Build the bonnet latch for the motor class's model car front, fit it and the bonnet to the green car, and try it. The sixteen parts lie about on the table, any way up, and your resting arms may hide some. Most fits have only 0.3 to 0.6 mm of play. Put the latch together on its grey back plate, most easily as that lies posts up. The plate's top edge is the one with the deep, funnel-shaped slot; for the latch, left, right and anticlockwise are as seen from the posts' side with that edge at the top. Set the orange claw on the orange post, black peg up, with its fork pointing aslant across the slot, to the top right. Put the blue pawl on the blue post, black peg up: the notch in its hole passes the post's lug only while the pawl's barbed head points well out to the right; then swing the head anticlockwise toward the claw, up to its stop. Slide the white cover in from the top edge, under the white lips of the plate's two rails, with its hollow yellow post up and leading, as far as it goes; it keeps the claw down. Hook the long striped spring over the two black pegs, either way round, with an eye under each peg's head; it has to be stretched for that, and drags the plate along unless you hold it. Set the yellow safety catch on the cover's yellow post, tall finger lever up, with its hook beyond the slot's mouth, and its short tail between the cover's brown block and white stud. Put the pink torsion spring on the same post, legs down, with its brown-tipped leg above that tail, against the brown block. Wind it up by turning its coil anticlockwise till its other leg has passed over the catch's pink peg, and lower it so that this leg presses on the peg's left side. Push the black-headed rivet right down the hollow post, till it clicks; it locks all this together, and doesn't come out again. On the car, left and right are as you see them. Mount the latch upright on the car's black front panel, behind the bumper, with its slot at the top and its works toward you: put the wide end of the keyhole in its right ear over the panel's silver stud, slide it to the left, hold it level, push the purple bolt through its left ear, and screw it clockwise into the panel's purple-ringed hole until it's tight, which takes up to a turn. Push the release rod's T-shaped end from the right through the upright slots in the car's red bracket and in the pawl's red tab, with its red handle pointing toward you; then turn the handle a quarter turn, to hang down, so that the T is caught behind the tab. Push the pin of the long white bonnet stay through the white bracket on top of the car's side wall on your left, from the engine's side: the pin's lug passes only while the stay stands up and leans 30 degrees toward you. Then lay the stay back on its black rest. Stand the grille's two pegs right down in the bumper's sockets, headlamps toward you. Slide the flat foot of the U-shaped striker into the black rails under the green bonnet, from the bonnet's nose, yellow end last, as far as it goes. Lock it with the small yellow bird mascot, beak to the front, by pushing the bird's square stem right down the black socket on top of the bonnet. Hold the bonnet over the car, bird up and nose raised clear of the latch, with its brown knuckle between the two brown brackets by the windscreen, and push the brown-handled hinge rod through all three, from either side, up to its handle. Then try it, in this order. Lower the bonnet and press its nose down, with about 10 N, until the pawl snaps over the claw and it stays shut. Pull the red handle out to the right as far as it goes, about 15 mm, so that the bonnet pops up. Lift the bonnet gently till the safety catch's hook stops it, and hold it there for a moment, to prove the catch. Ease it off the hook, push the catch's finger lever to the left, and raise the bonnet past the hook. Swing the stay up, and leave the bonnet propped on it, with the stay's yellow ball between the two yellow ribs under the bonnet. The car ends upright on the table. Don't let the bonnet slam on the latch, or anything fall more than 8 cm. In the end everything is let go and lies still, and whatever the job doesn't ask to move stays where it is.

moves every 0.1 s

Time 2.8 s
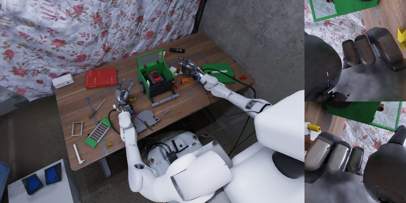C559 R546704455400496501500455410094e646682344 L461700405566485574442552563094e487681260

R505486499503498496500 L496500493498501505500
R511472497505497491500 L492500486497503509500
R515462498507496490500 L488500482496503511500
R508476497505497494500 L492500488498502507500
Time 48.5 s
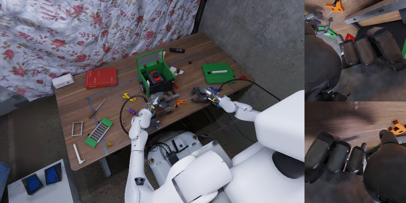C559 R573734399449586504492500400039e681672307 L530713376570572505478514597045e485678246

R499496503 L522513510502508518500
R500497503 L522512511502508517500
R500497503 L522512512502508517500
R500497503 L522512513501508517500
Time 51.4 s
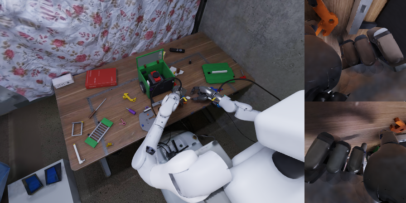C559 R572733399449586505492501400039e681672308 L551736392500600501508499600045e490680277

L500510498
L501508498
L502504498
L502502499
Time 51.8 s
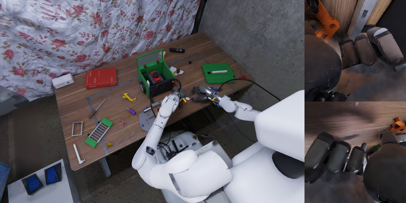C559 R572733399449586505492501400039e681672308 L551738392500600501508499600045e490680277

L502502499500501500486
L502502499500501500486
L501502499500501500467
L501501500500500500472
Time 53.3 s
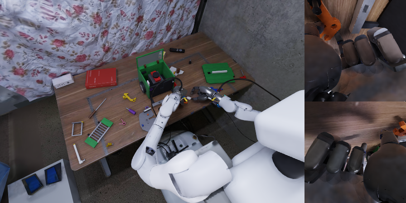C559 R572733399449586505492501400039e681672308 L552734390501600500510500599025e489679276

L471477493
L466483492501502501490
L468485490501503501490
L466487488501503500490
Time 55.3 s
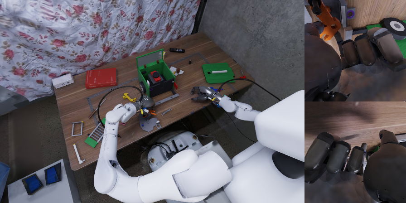C559 R572733399449586505492501400039e681672308 L495728365501600500530499596025e462655259

L493506499501501500490
L495507499
L497506500
L498505501
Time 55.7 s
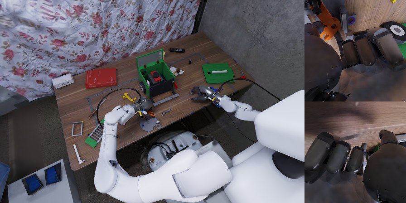C559 R572733399449586505492501400039e681672308 L493731365501600501530499595025e462655259

L498505500
L498504500
L499502501
hold
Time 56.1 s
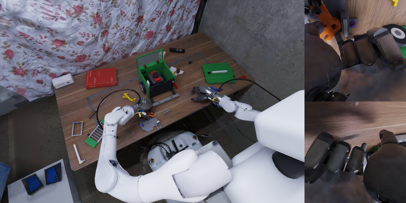C559 R572733399449586505492501400039e681672308 L492733364501600501530499595025e462656259

hold
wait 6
L502500499500499500490
L505501498500497500490
L504502497
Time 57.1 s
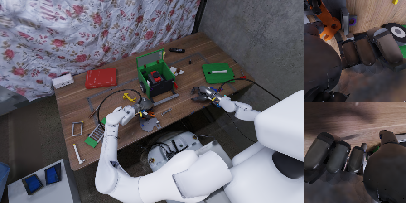C559 R572733399449586505492501400039e681672308 L494733365501600501529498596025e462656258

L501502497
hold
hold
hold
hold
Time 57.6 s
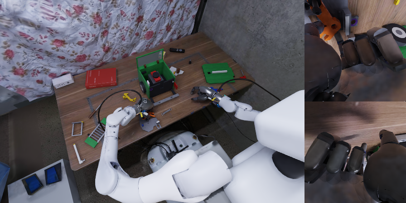C559 R572733399449586505492501400039e681672308 L494733364501600501528499596025e463656257

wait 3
L500503499500499501490
L500506499
L500506499
L500503500
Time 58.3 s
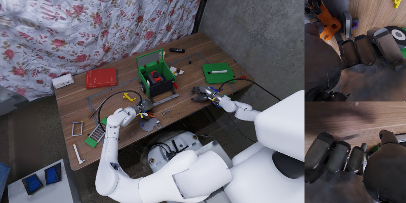C559 R572733399449586505492501400039e681672308 L493735364500600501527499596025e463656257

L502502500
L502503499
L503503499
L503504499
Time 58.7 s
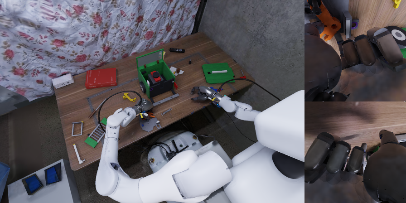C559 R572733399449586505492501400039e681672308 L493735364500600502527499596025e463656257

L503504500
L502504500
L501503500
L501503500
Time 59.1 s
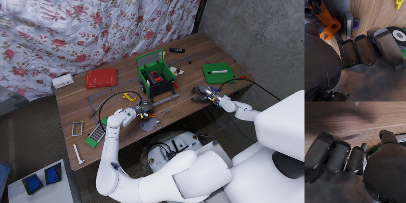C559 R572733399449586505492501400039e681672308 L493736364500600501527499596024e463657257

L501501500
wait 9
L501503500
L501507500
L500507500
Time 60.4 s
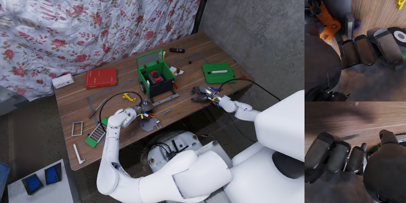C559 R572733399449586505492501400039e681672308 L494737364500600501527499596024e463657257

L500504499
L500503499
L500502498
L500502498
L499503498
L499503498
L499502498
L499502498
L499503498
L499503498
L499502498
L499502498
L499503498
R515499504500500500494 L499503498500499501506
R529498509500500499494 L499502498
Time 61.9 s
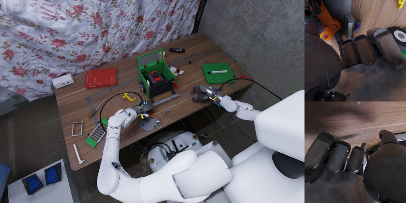C559 R575732400448586505492501400037e682671307 L494737365500600502527498596024e464658257

R539499512 L499503497
R526500507 L498503497
R527500506499500499493 L498503498499500501514
R531499507499499500493 L498503498499500501514
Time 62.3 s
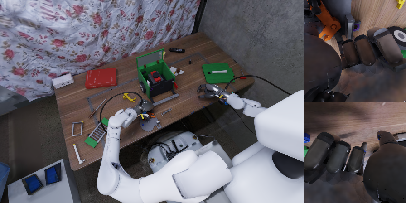C559 R586731403449586504493500400030e687665306 L494737365500600502527498596030e464658257

R539499512 L498502497499500501507
R527501507 L499503497
R527500507500500499493 L499503497
R531499507499500500493 L499503497
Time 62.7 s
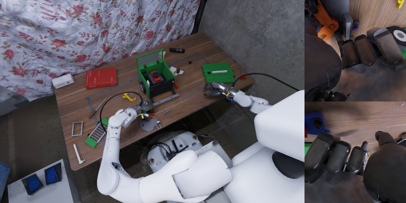C559 R597730407448586504493500400023e691660304 L494737365500600502527498596033e464658257

R540499511 L499503497
R527500507 L498503497
R526500507 L499494497
R530498508 L499484497
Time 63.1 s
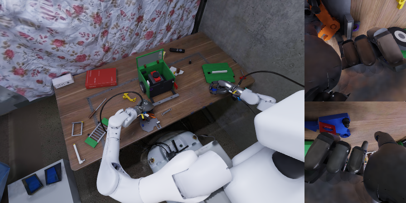C559 R608729410448586504493500400021e693657303 L494736364499600501527499596034e463657257

R537499510 L499477500
R527499507 L498481502
R522500506500500498500 L498491502
R519499505 L498497501
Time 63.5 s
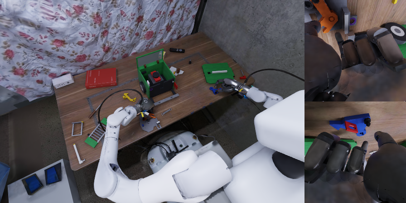C559 R618729413450586504493500400021e695654303 L494731363499600501527499596034e462655255

R519499505 L498498501
R515500503 L498498501
R513500503 L498498502
R510500502 L498498502
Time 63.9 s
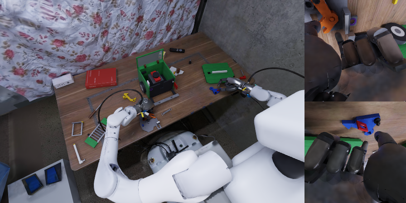C559 R624728415450586504492500400021e696653303 L494731363499600501527499596034e462655255

R509500502 L498498502
R508500501 L498498502
R508500502 L498498502
R508500502 L499498502
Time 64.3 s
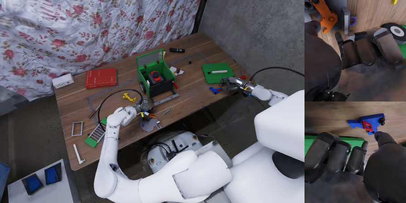C559 R627728415450586504492500400021e696652303 L494731363499600501527499596034e462655255

R506500501 L499498501
R503501500
hold
hold
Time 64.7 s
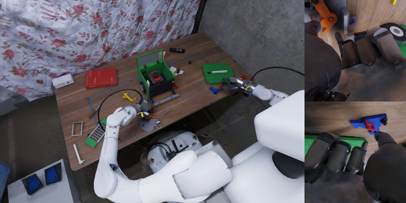C559 R628728416450587504492500400021e696652303 L494731364499600501527499596034e462655255

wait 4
R497506499499499501500
R495511499
R494511500
R494508500
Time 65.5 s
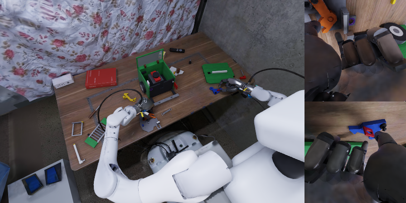C559 R626731415449586502493499400021e695654304 L494731364499600501527499596034e462655255

R495507501
R498504501
R497503502
R496504502
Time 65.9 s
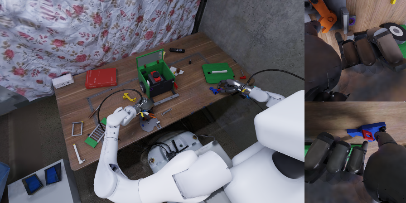C559 R625734415449586502494499400021e694655305 L494731364499600501527499596034e462655255

R496505502
R497505502
R499502502
hold
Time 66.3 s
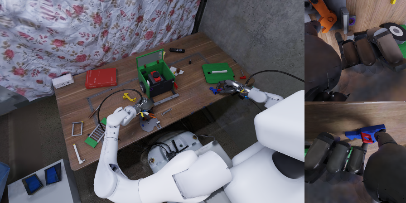C559 R624736415449586502494499400021e694656306 L494731364499600501527499596034e462655255

R500499502500500500479
R500499502500500500479
hold
hold
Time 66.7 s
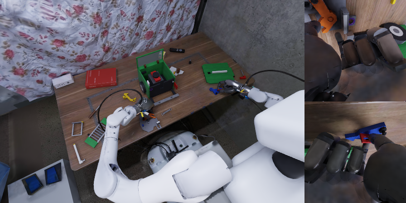C559 R624736415449586502494499400001e694656306 L494731364499600501527499596034e462655255

hold
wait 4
R501486500499501500500
R501471501498501499500
R500464502492501496500
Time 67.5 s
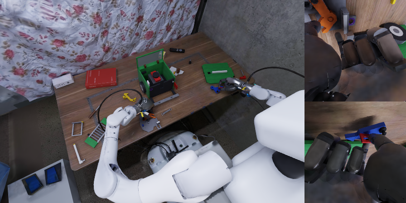C559 R624729415450587499492494400001e695653306 L494731364499600501527499596034e462655255

R500465503486502493500
R494468502485503492500
R488472500485503491500
R479476494485502491500
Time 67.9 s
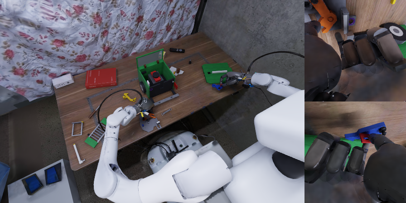C559 R622719415460589479485471405001e698645313 L494731364499600501527499596034e462655255

R470475492485502491500
R465481488490501494500
R464486488496500496500
R465493483496501497500
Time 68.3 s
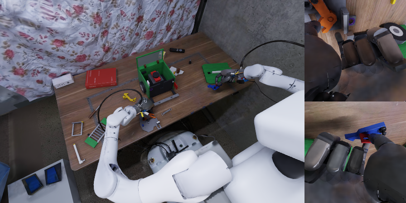C559 R610713410467589468479460411001e696641327 L494731364499600501527499596034e462655255

R476494489498500498500
R476497490502500499500
R472501486503501500500
R464502479502499501500
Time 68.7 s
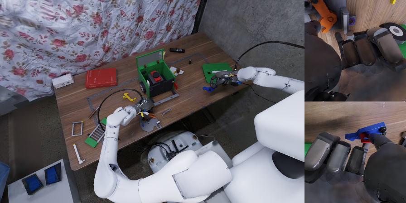C559 R599713405467589469477461411001e693643333 L494731364499600501527499596034e462655255

R476500486
R476502487504500502500
R472505485507501502500
R465507476506500503500
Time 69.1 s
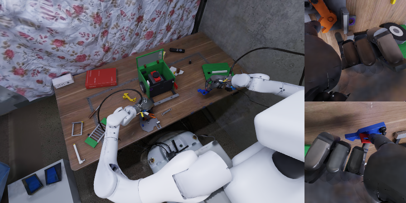C559 R590714400466591477476467408001e690649335 L494731364499600501527499596034e462655255

R475504482503499503500
R476506483504499503500
R473508484508500503500
R466512474507499504500
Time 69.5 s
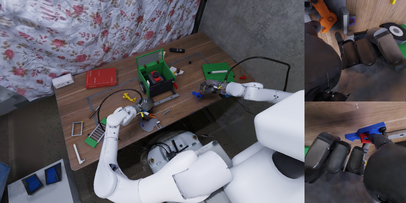C559 R580716394462591486477476406001e685658334 L494731364499600501527499596034e462655255

R476509480504499503500
R477510480504499504500e491514497
R474511482508500504500e489517494
R469516475508500504500
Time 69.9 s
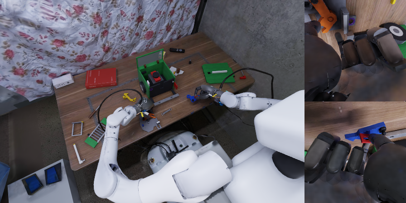C559 R570720388458591496478485404001e681665332 L494731364499600501527499596034e462655255

R478513479504499503500
R479515479503499503500
R477515484507500504500
R475519478505500504500
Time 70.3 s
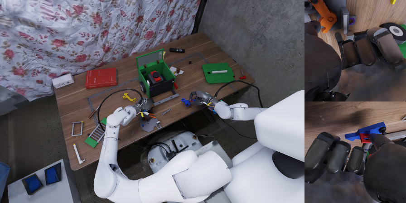C559 R562725382454588504478493403001e676672328 L494731364499600501527499596034e462655255

R480517480504500502500
R486515486503499502500
R490515491
R495514495
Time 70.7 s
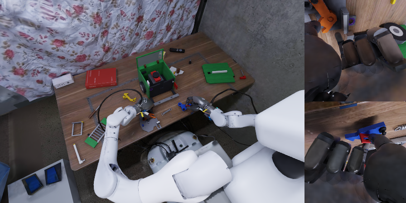C559 R557731378452587507479496402001e672677325 L494731364499600501527499596034e462655255

R495510496501501501500
R496507498
R496507496
R497506497
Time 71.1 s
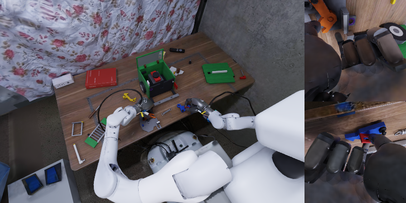C559 R556734377452587508478497403001e671678323 L494731364499600501527499596034e462655255

R498505498
R499505500
R499504500
R499503499
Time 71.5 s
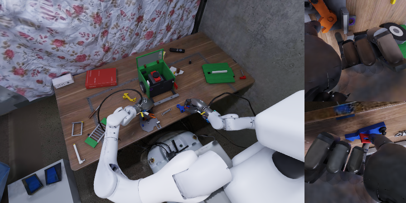C559 R555736377451587509478497402001e671678323 L494731364499600501527499596034e462655255

R500502498
R500502498
R500502498
R500502498
R500502498
R500502498
R501502498
R501502498
R501502498
R501502498
R501502498
R500502498
R500502499
R500502499
R500502499
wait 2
R501501499500499500519
R501501499500499500519
R500501499500500500511
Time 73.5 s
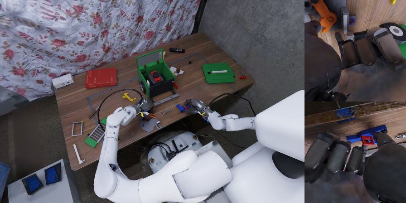C559 R556737376451587508479497402015e671678323 L494731364499600501527499596034e462655255

R498498501
R499498501
R499498502
R499498501
R499498501
R499498502
R499498502
R499498501
R499498501
R499498502
R499498502
R499498501
R499498502
R499498502
R499498501
R499498502
R499498502
R504490501 L514495503500499500500
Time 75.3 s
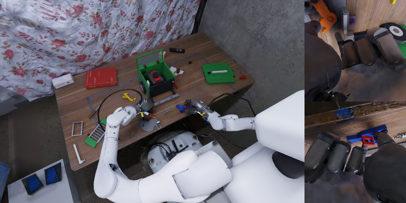C559 R556737376451587508478497402016e671678323 L494730364499600501526499597034e462655255

R509482501 L528490506500497500500
R510476501 L537488507500497499500
R516475507 L538489506500498499492
R522474512 L538489507500498499492
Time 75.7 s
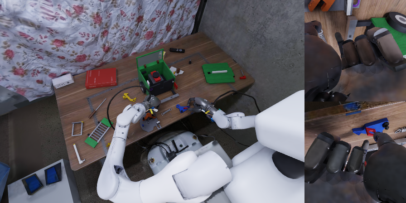C559 R562730376451587507478496402016e677673323 L506726367498600500522500598030e464658254

R524473516 L538489507500497499500
R524489516 L539491507500497499500
R526506517 L540494506500498499500
R529516517 L540496506500498499500
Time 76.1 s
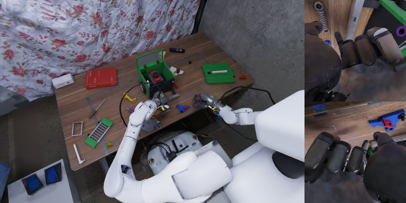C559 R570728381450587507479496402016e685664324 L518723369498600500517500599028e468663255

R518508512 L540498506500497499492
R506500506 L541499506500497499492
R499496503 L542500505499498499500
R498495503 L541502506499498498500
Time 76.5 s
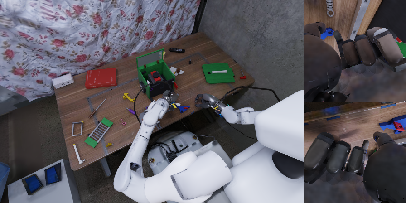C559 R575731383451587507478496402016e687661324 L535723373498600499512501599020e476672259

R498495503 L540504507500497499500
R498495503 L537505506
R498495503 L528503501500499498500
R498495503 L521503501
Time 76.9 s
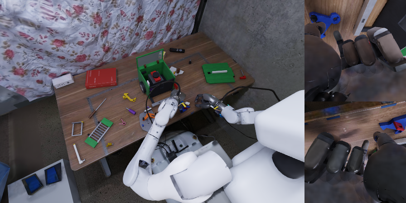C559 R575731383451587508478496402016e687661324 L546724375499600500508500600020e483678263

R498496503 L518505503499499500500
R499497502 L520505502499499500500
R499498501 L516503503
L513502502
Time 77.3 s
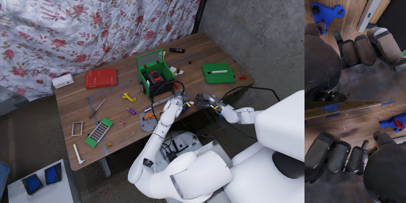C559 R575730384451587508478497402016e687661324 L552726376499600499507501600020e487680265

L511503501500499499500
L510502502
L510502500
L510502500499499500500
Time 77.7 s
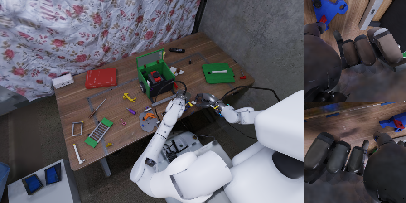C559 R575730384451587508478497402016e687661324 L555726377499600499506501600020e489682265

L509502501
L507501500
L503501500
hold
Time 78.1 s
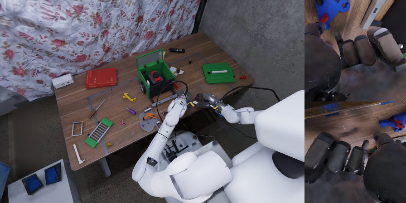C559 R575730384451587508478497402016e687661324 L557727377499600499505501600020e491682266

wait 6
L500507499
L500512498501500499500
L500515496
L498514495
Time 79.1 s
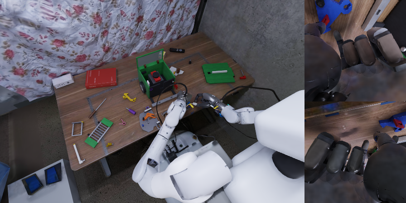C559 R575730384451587508478497402016e687661324 L557730377501600500505500600020e491683265

L499511496
L499507497
L500508497
L499509498
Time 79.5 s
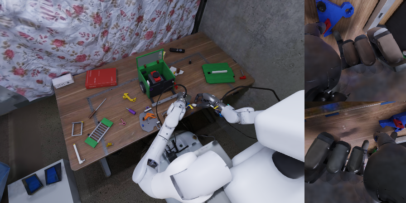C559 R575730384451587508478497402016e687661324 L557733377500600500505500600020e491683264

L500510498
L500508498
L500505498
L501502498
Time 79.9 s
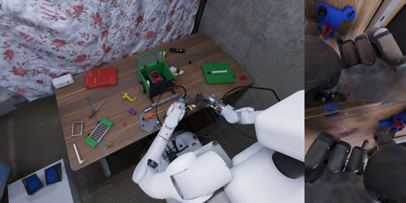C559 R575730384451587508478497402016e687661324 L556735376500600500505500600020e491683264

L501501498500500500481
L501501498500500500481
hold
L501502498
L501502498
L500501498
L500501498
L500501498
L500502499
L500502499
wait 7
R516488508 L499486498
